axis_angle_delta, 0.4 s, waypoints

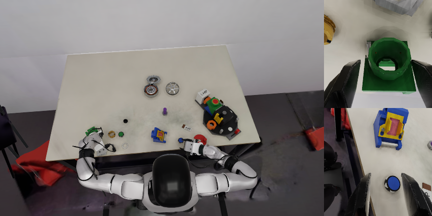R 232 -93 65, 43 77 -47, 89 -27 36, 39. L 302 380 51, 43 25 -86, -52 86 -1, 60. Camera -100 35 1049, 49 -3 -87, -5 -100 0

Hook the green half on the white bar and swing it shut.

right position: 0.0 0.0 0.0; rotation: 0.90 -0.02 0.43 0.1
left position: 0.5 0.3 -1.3; rotation: 0.08 0.69 -0.72 0.5; gripper: 6.0
